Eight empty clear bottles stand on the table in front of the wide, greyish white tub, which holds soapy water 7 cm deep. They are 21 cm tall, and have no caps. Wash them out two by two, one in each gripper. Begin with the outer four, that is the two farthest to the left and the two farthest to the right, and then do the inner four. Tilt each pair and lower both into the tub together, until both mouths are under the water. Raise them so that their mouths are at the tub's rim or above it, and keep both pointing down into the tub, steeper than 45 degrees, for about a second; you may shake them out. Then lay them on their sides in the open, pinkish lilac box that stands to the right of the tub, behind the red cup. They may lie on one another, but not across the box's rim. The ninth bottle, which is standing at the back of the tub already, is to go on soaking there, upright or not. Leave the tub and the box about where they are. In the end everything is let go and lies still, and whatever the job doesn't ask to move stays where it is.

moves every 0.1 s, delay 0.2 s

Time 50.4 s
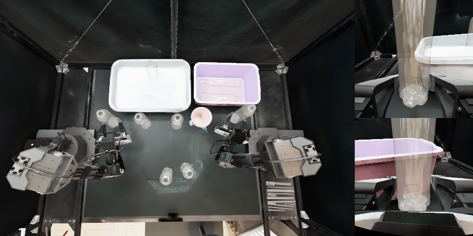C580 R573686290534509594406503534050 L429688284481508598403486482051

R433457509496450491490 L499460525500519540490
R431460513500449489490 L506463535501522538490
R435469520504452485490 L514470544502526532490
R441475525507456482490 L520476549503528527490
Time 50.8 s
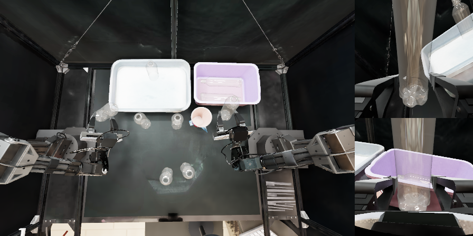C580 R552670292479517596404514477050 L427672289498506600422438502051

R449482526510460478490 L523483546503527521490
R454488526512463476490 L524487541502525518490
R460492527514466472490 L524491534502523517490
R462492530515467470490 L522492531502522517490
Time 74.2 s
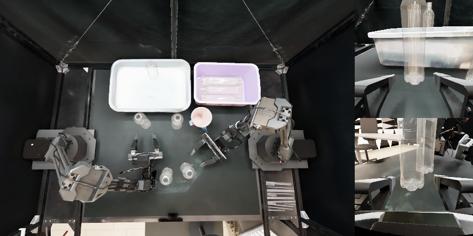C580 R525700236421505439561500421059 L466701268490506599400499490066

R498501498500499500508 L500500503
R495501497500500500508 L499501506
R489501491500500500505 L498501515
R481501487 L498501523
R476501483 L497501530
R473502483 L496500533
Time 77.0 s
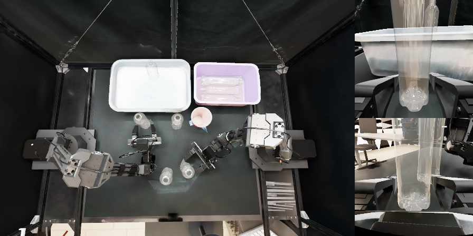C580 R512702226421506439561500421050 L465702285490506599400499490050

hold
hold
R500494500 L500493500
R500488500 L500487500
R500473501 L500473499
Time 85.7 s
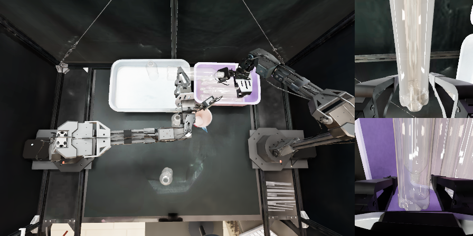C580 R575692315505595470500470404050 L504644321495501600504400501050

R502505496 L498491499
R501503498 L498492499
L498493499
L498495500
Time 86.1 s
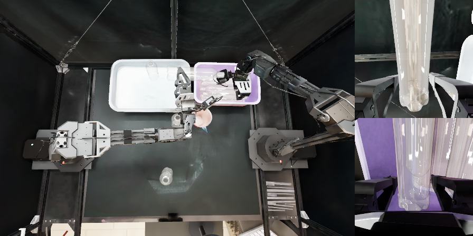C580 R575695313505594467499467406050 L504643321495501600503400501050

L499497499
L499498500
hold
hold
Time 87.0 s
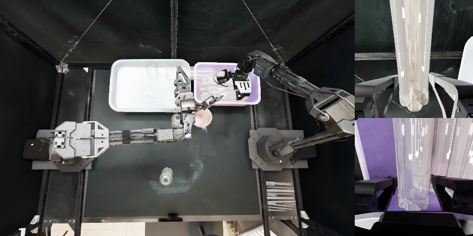C580 R575695313505594466499466406050 L504641321495500600501400500050

hold
hold
hold
hold
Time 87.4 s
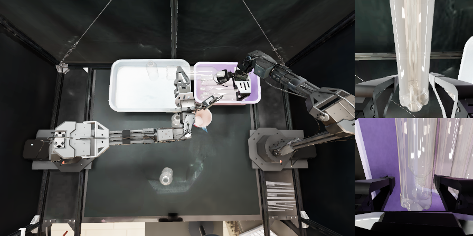C580 R575695313505594466499466406059 L504641321495500600501400501050

hold
R503494500
R505488501
R512472503
R516456505
R513444507503501506500
R508439508504502509500
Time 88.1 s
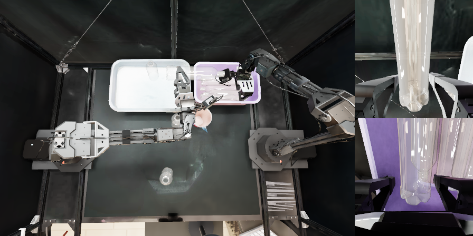C580 R578691313506593464498464407059 L504642321495500600502400501050

R492437508508502509500
R479436506511501507500
R462435504515499503500
R451435502518498500500
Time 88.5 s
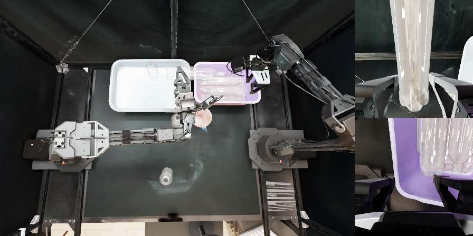C580 R580672316498595469498469405059 L504642321495500600502400501050

R443437500521498498500
R440438500522498498500
R437451500520499499500
R436464501517500499500
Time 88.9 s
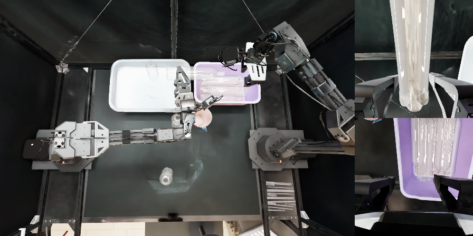C580 R567655317500599486498486401059 L504642321495500600502400501050

R440482501512500500500
R446495501508500501500
R456502502504500501500
R464504502
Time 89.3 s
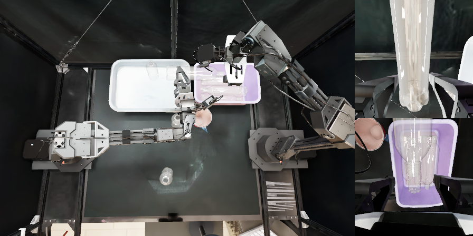C580 R544642317502600506499506400059 L504642321495500600502400501050

R469504501
R471502500
R476501499
R481499499
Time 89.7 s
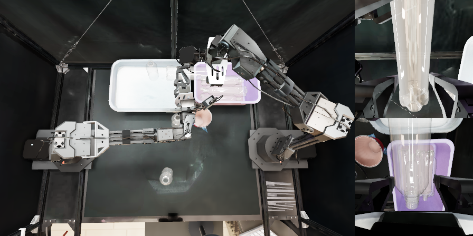C580 R532646318503600508499508400059 L504642321495500600502400501050

R488496499
R493494498
R495492498502500503500
R496493498502500503500
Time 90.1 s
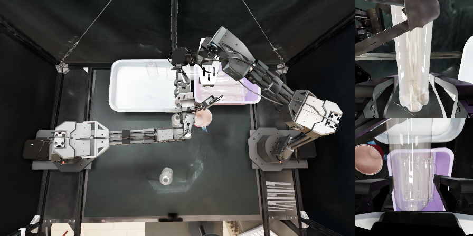C580 R527648318503600508499508400059 L504642321495500600502400500050

R496493497
R497493497
R498493497
R499493499
R500494500
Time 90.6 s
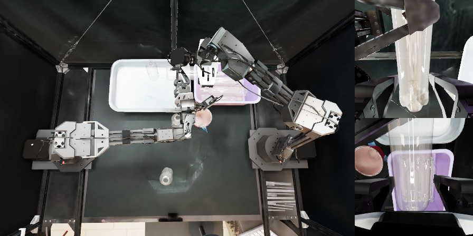C580 R526648318502600508499508400059 L504642321495500600502400500050

R500495500
R499497500
R500498500
hold
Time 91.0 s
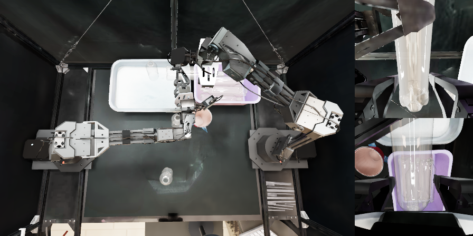C580 R526646318501600509499509400059 L504642321495500600502400500050

hold
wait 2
R500500500500500500466
R500500500500500500466
R500500500500500500475
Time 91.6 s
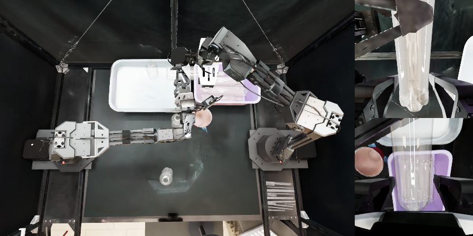C580 R526646318501600509499509400055 L504642321494500600502400500050

R501500501500500500476
R500500500500500500476
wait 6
L501500499500500500518
L501500499500500500518
L500500500500500500514
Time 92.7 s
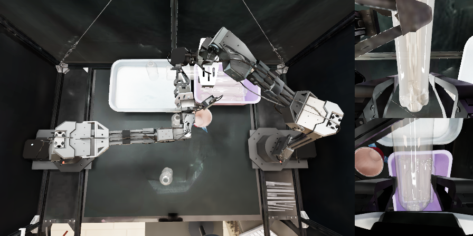C580 R526646318501600509499509400050 L504642321494500600501400500050

hold
hold
hold
hold
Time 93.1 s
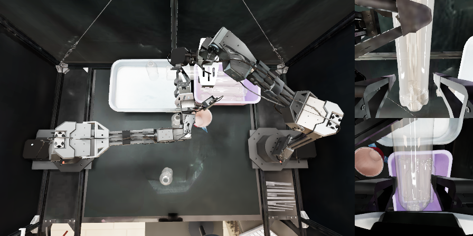C580 R526646318501600509499509400050 L504642320495500600501400500066

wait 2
R504500500 L496500501
R509500500 L492499501
R524501500 L479499501
R537504502 L468499502
R549514511503501499490 L458497502
R556525520506501498490 L453497502
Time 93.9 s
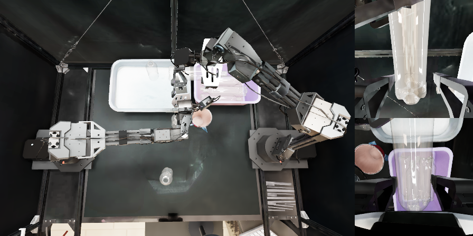C580 R530645317500600510499510400050 L500642320495501600501400501066

R557537529510501498490 L456496502
R557543533513501498490 L461494503
R554549535514500498490 L472496503
R551551534514499498490 L481499503
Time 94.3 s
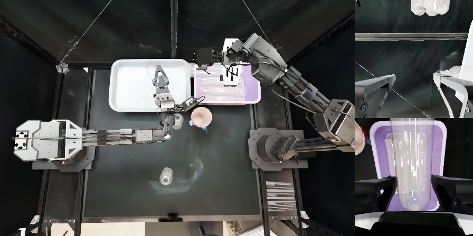C580 R548652324499598519498519402050 L486639319495501600500400501066

R541553528511499498490 L490503502
R531553522508499498490 L495504503
R518549512504499498490 L497504503
R511544507 L498504502
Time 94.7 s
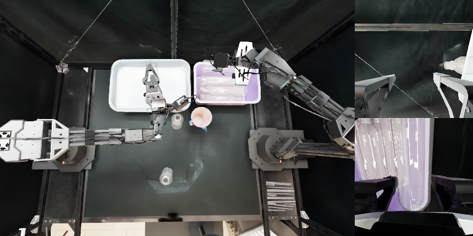C580 R563667336499593536497536407050 L480638319495501600500400501066

R506541502498500497490 L498504503
R505541501497500497490 L498504503
R505534500497501497490 L499504503
R505529500497501498490 L500502502
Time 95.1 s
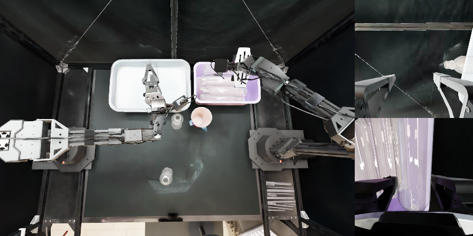C580 R566677339499592540499540408050 L479638319495501600501400501066

R505522499497501498490
R505518499497501498490 L501502500
R505515498497501497490 L501502500
R505514498497501497490
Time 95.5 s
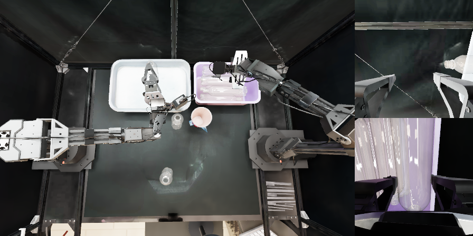C580 R566682339498592540498540408050 L479638320495500600501400500066

R505514497497501497490 L501502500
R506514497497501497490 L501502500
R504510498
R503506498
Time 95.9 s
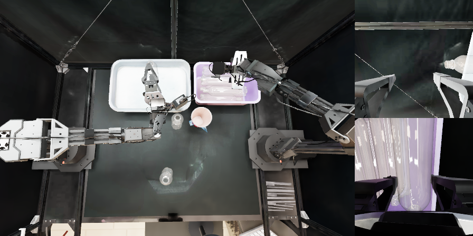C580 R566684339500592539498539408050 L479638320495500600501400500066

R502503499
R502502499
hold
hold
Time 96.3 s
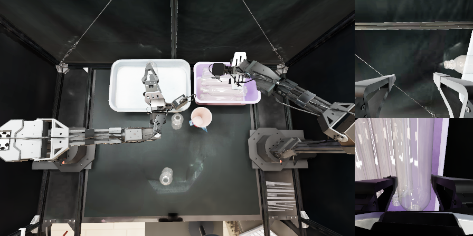C580 R567686339501593538499538408050 L479638320495500600501400500066

hold
R500501500500500500514
R500500500500500500510
R500501500500499500507
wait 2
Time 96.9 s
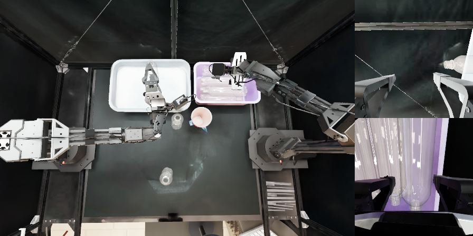C580 R567686339501592539499539408058 L479639320495500600501400500066

hold
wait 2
R500494499 L500504498498501498500
R500488498 L502508496495504497500
R499474497 L503517489488508493500
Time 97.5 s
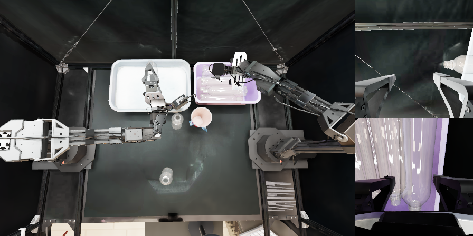C580 R567686339501592538499538408058 L479639320495500600501400500066

R497460497 L504522483483512489500
R489456489505504502500 L506530472475518485500
R480458480508507503500 L509537463469522482500
R468467467512509504500 L510543456464523482500
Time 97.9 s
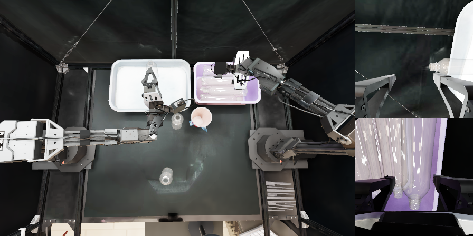C580 R569680337504593536497536407058 L480647318505515599493401516066

R463474459514511504500 L510544451462524482500
R460482453516511505500 L509544447461523483500
R462488451517511505500 L509542445461523484500
R462492451519511508500 L506540444463522485500
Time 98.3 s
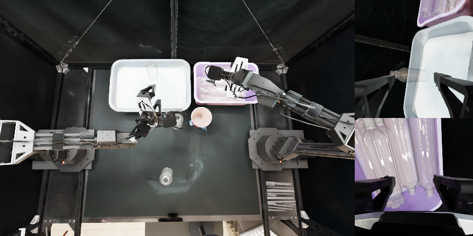C580 R561672327506590544483544412058 L483660306532545583484416552066

R463495451520511509500 L505537444464522484500
R462498450521510510500 L503534442466522484500
R461499449521509512500 L503531442468521483500
R459501449522509516500 L502527443472520482500
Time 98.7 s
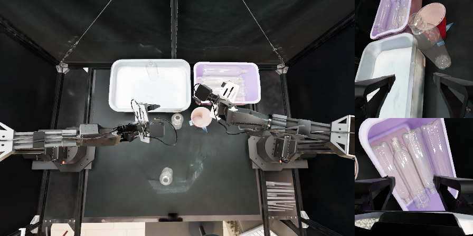C580 R547670307508578562461560430058 L487677284564566539492455589066

R457502449523509519500 L500524444475519482500
R455504449524508523500 L499523447478516481500
R455507448524507525500 L497522449480515481500
R455514452523506528500 L494520451484514480500
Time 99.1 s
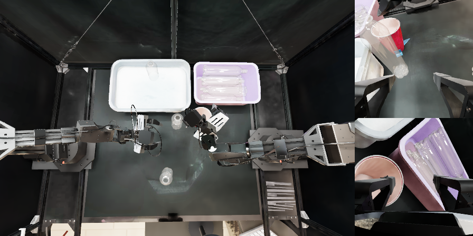C580 R535674289505561579440565454058 L487687264582557500510486598066

R456520456523505530500 L492519453487513480500
R458528466522503533500 L491516455489511481500
R460532474521502535500 L490515455491511481500
R464532484517499534500 L489513459493510483500
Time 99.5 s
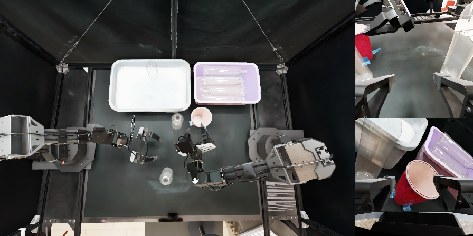C580 R521682274498538593416550478058 L486695248590535476526500597066

R469530490515498532500 L488511465495508484500
R475523494512496526500 L489509473497505487500
R480517495510496522500 L490507478499504489500
R484508495507496516500 L492505485500502493500
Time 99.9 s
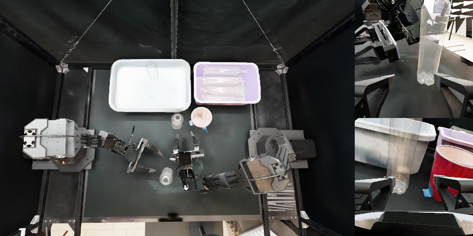C580 R512694269490518598403521487058 L484699235591516463537502593066

R488502496505497511500 L494504491500501495500
R491496496503497507500 L497501496501500496500
R493493496501498504500
R494491496501498503500
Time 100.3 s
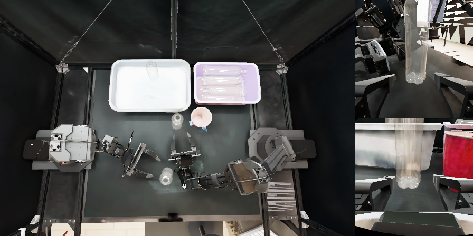C580 R508702269485506599401503485058 L481701228591507459541501591066

R494491496501499503500
R495492497
R495492497
R496492497
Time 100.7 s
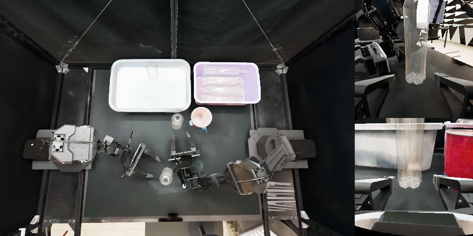C580 R508702269484506599401502484058 L481701228591506459541500591066

R496494497
R497495497
R498496498
R499497498
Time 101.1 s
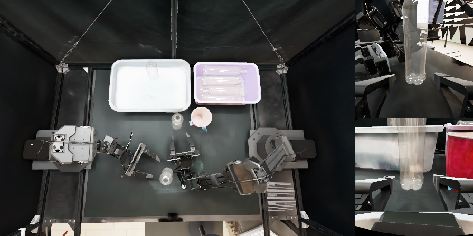C580 R507701269484505599401501483058 L481701228591505459541499591066

R499497500
R499497500
hold
hold
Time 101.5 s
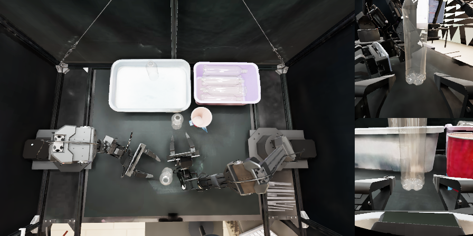C580 R507701268483505598401501483058 L481701228591505459541499591066

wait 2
R500500503500500500509 L502501499
R500501506500500500509 L506501498
R498501516499500500505 L514501494
R497503525 L522501490
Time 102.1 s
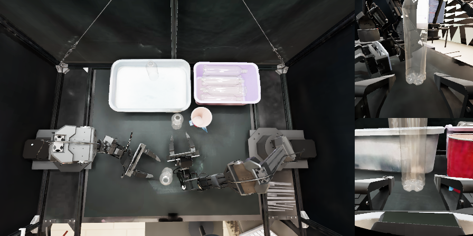C580 R506700268483504598402500483063 L481701228591506459541499591066

R498504534 L527500487
R498504536 L530500487
R499504531 L528500489
R499503526 L525499490
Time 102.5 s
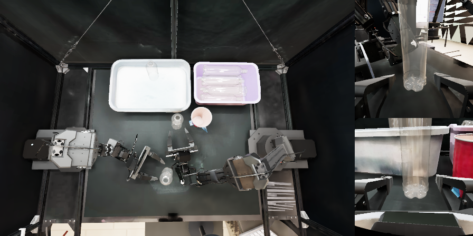C580 R504700273482505598402499482066 L487702225591506459541498591066

R500503518 L518499494
R501503513 L513499496
R502503507 L509498498
R503503505 L507496498
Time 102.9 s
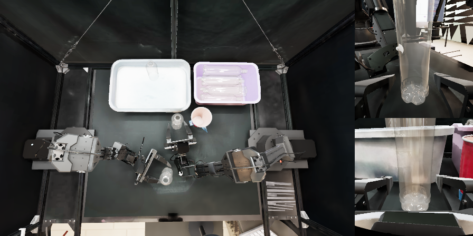C580 R503700283483505598402499483066 L494703222591506459541498591066

R503503504 L505497499
R503503504 L505497499
R503502504 L505497500
R503503503 L504496500
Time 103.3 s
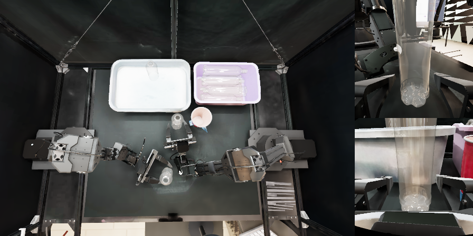C580 R503700283482505598402499482066 L495703221591507459541498591066

R502502501 L503497500
L502497500
L502498500
L501498500
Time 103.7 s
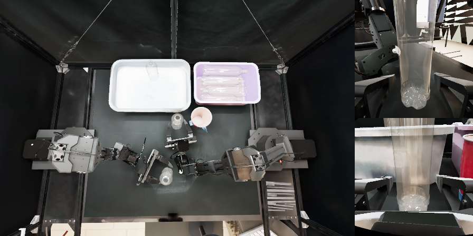C580 R504701284483505598401500483066 L496703221591506459541498591066

hold
L500498500
hold
R500501500500500500460 L500499500500500500460
R500500500500500500460 L500499500500500500460
R500501500500500500471 L500499500500500500472
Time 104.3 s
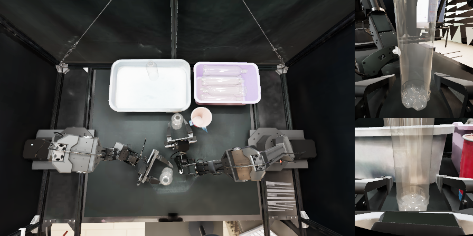C580 R504701284483505598401500483060 L496702221591506459541499591059

R500500500500500500476 L500498500500500500475
R500500500500500500476 L500498500500500500475
R500500500500500500476 L500499500500500500475
hold
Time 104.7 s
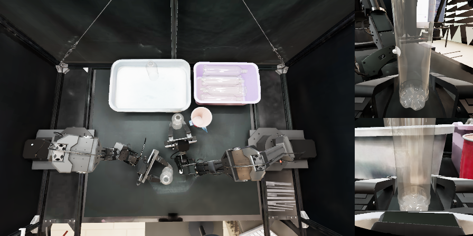C580 R504701284483505598401500483050 L496703221591506459541499591051

hold
R500494500 L500494500
R500488500 L500489500
R499472500 L499475500
R499459499500500499490 L498466501
